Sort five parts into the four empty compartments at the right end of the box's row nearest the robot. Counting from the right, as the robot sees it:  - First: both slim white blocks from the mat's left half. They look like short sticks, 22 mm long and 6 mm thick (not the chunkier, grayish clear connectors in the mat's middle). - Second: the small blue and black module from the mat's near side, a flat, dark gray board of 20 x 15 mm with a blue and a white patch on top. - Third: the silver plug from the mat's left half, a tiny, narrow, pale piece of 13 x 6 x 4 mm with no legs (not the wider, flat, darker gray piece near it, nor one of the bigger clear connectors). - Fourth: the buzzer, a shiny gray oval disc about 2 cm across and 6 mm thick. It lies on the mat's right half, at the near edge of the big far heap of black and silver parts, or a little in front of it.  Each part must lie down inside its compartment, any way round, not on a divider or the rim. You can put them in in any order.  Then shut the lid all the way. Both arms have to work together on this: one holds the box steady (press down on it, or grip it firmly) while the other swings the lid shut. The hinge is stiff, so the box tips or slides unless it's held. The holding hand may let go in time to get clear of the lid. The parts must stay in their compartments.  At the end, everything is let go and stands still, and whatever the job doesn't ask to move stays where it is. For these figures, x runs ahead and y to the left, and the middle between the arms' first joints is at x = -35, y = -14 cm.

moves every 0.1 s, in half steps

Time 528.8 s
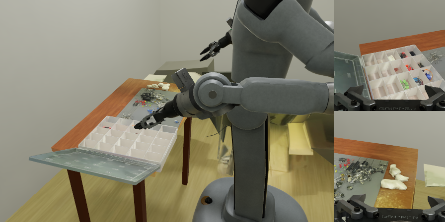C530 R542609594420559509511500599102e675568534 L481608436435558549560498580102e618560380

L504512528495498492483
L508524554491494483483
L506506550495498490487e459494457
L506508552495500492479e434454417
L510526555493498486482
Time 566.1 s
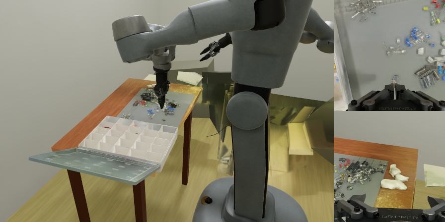C530 R542609594420559509511500599102e675568534 L495639509499600499547501588004e478539422

L507498459502516498500
L504498444502522500500
L501500430500522500500
L507498435500524498500
L503496432500526500500e510464441
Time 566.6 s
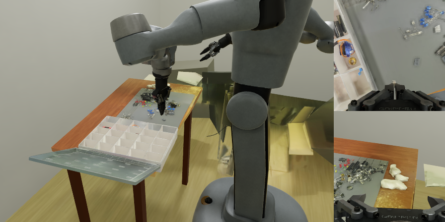C530 R542609594420559509511500599102e675568534 L495639494500600499564501577004e480535409

L503496434500524500500e512460445
L505496433500524500500
L505498431500524500500
L507498433500524498500
L505498433502524498500e504400476
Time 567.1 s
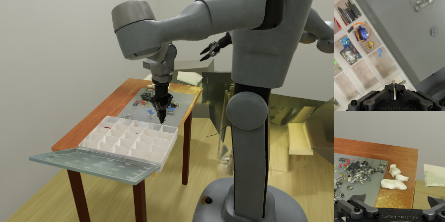C530 R542609594420559509511500599102e675568534 L495638478500600500578500563004e484527395

L501496430500524500500
L500498426498522500500
L505498427498526500500
L504498423498528500500e518412495
L506498441500522498500e516438495
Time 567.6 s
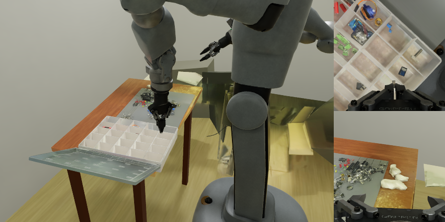C530 R542609594420559509511500599102e675568534 L495637459499600500591500541004e487501393

L503520462500524498500
L500540476500530500500
L505532482498518500500e485488537
L503530492498518500500e476480558
L498532498500526500500
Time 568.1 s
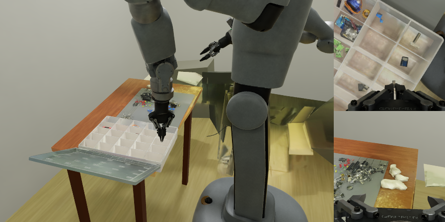C530 R542609594420559509511500599102e675568534 L496644455499600501598501520004e485497399

L500532496498522498500
L500526496498508498500e482490556
L498522500e482484559
L496518496
L496516498
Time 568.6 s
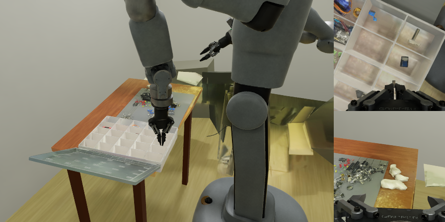C530 R542609594420559509511500599102e675568534 L496650454500600500599500514004e481496410

L500514498e491490543
L498512500e490484553
L496512496
L498514498
L500512500
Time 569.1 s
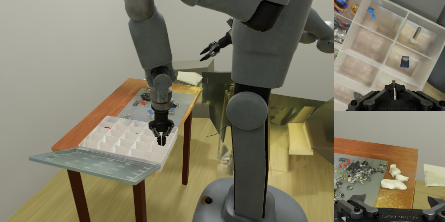C530 R542609594420559509511500599102e675568534 L496653454500600500599500514004e480496417

L498506500500502500514e498494524
L498502502500502502511e498490524
L498500498500500500508
hold
hold
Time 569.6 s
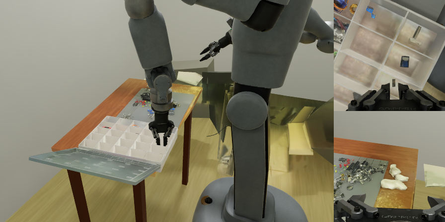C530 R542609594420559509511500599102e675568534 L496653454500600500599500514014e479495419

hold
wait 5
L500474500
L500448500
L506432502502492502500
L510428501504486502500e532432476
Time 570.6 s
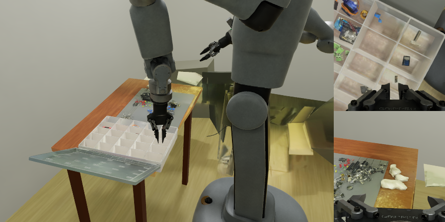C530 R542609594420559509511500599102e675568534 L494643454499600501598501518014e483487416

L510450529504484502516e519454509
L510472557504486502516
L508486556504492502511
L510496555502492502500
L509502566502488502500e486510555
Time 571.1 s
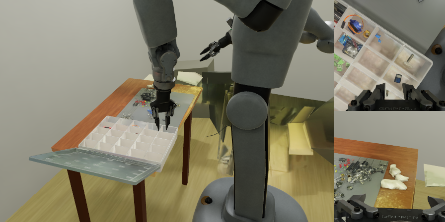C530 R542609594420559509511500599102e675568534 L496637467497600504595502530030e484483421

L507502572504490502500e488510559
L503502570502490504500
L505502572502488502500
L505502572504490502500
L503504572504490504500
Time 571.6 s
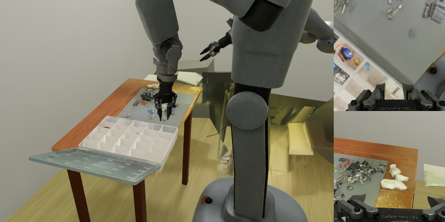C530 R542609594420559509511500599102e675568534 L498637485494600507591503540030e481486434

L505506572502488502500
L505506572502488502500
L503506572504488504500e488542527
L505508572504490504500e485552519
L507508572502488500500
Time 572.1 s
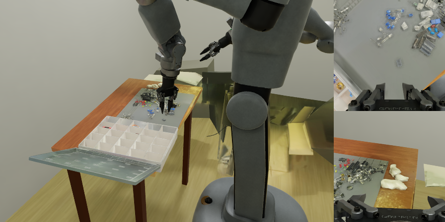C530 R542609594420559509511500599102e675568534 L499639503492599508586503550030e479495443

L506508574502488502500
L504508576504488504500e490560521
L507508570504488502500e487574509
L509508570504488500500
L506508574504488502500
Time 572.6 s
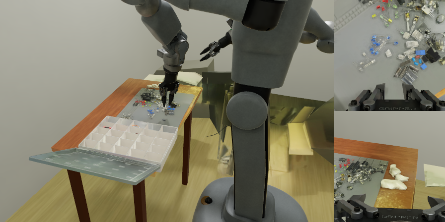C530 R542609594420559509511500599102e675568534 L500641521489599510580503559030e477507451

L506508574502488502500e498576522
L505508572502488502500e497592512
L510510573504486500500
L508508574504486502500
L505508572504486502500e512576529
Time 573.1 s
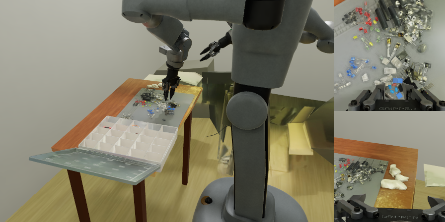C530 R542609594420559509511500599102e675568534 L501642540485598512573503568030e479522459

L503508568504486502500e513590519
L508508554502488500500
L506504548502488502500
L505504540502488502500e517560511
L504506532502490502500e516570501
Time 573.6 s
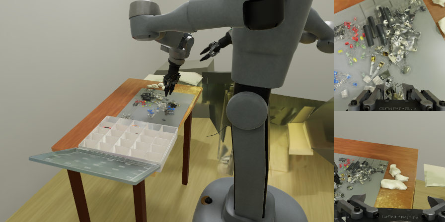C530 R542609594420559509511500599102e675568534 L501643552481597512566503575030e482536464

L509506519502492498500
L505502518502492500500
L505502518502490500500
L507504516502492500500e510530505
L505502512502494500500e510530501
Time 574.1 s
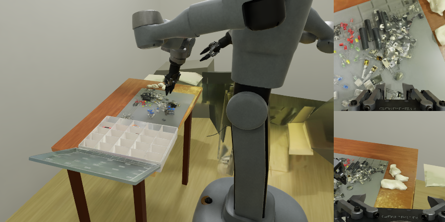C530 R542609594420559509511500599102e675568534 L502644557480597513560501580030e485543466

L507504510500494500500
L503502510502490502500
L505502512504488502500
L507502508502490502500
L506500506
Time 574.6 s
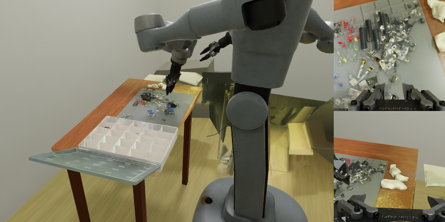C530 R542609594420559509511500599102e675568534 L502644559477596514553500585030e486546467

L504500502
hold
L504500498
L504500498
L504502500
L504502500
L504500500
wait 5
L498522504500496498500
L494544506500492498500
L490546505500490500500
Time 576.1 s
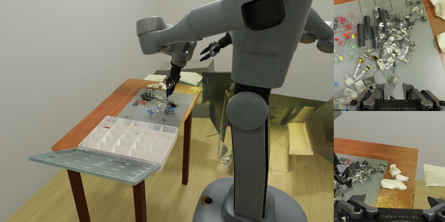C530 R542609594420559509511500599102e675568534 L502649560478597513550500587030e488549468

L490536503500490500500
L492522505500494500500
L492516503e508518501
L496508502500500500494e506514498
L500504498500500500494
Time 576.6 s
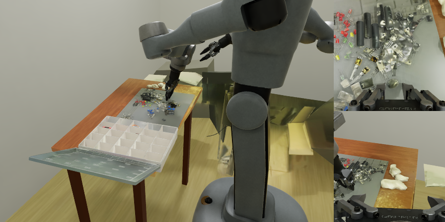C530 R542609594420559509511500599102e675568534 L501654561477597512547500588027e490553469

L498502498500500500488
L498502498500500500488
L500500498500500500488
L500500498498500500490
L500502498498500500494
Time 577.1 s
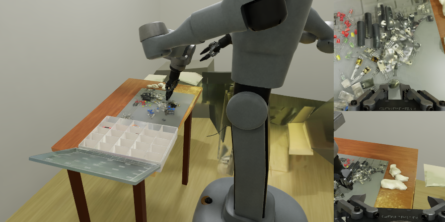C530 R542609594420559509511500599102e675568534 L501654561477597512547500588019e490552469

L500502500500500500494
L498478498500500500494
L498454498500500500504
L498426502
L500416502
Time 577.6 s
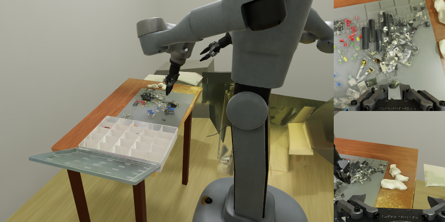C530 R542609594420559509511500599102e675568534 L501644560477597511546501589019e488549468

L500446504
L500482502
hold
hold
hold
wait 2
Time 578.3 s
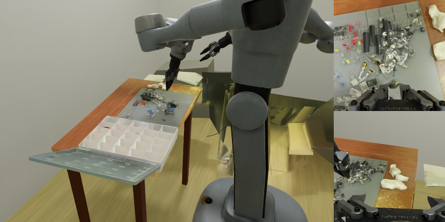C530 R542609594420559509511500599102e675568534 L501639561477597512547500588019e486546467

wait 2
L496500470498510498500
L493498440496520498500
L497498458498514498500
L505496464500514498500
L500496446498516498500
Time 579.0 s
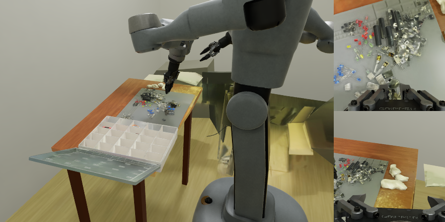C530 R542609594420559509511500599102e675568534 L501639551480597512556501583019e483544459

L493498430496516500500
L499496436498518498500
L501496434498520498500
L497496434498518498500
L501496434498518498500
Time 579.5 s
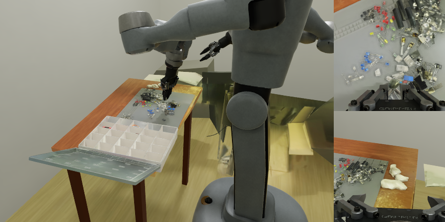C530 R542609594420559509511500599102e675568534 L498639531483598511568504573019e478540441

L497496432498518498500
L499496434498518498500e492466440
L497496434498516498500e494462442
L497496430498518498500
L497496432496518498500
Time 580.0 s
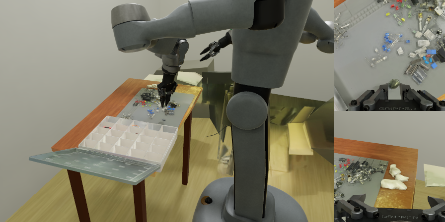C530 R542609594420559509511500599102e675568534 L497639513486598511579505562020e477533425

L499496432496518496500
L499496434498518496500
L497498432498516498500
L499498434498516498500e508452449
L499496430498516498500e508444451
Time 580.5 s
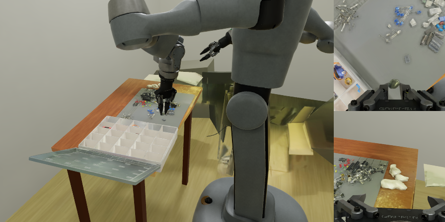C530 R542609594420559509511500599102e675568534 L496638495490599510587504549020e479525409

L495496430496516498500
L499498430496518498500
L497498430496518498500
L499498432496516496500e512420477
L495496430496516498500e513416483
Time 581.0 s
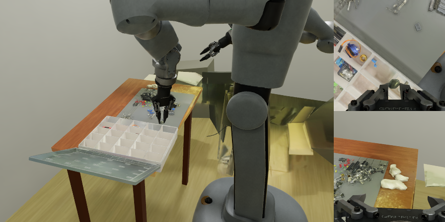C530 R542609594420559509511500599102e675568534 L495638477493599508594504535020e483512398

L492498426496516498500
L497498428496516498500
L497498428496516498500e524444476
L496498426496516496500e526444478
L495496428496516498500
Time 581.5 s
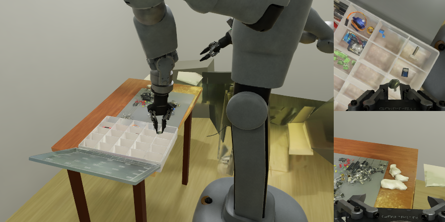C530 R542609594420559509511500599102e675568534 L493638459495600506598503520020e489498392

L495498428496516498500
L499498428496518496500e527460480
L496498444496514498500e514452505
L495516462494516498500
L498536470494522496500
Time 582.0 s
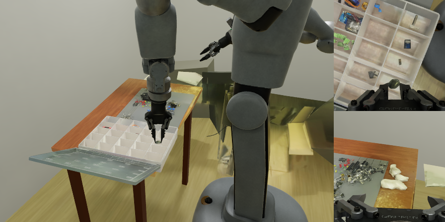C530 R542609594420559509511500599102e675568534 L493640446498600503600502504020e492491390

L497528480496514498500e476482554
L495528490496512498500e469482571
L494532496496518500500
L496532494496514498500
L498524496498506498500e478500556
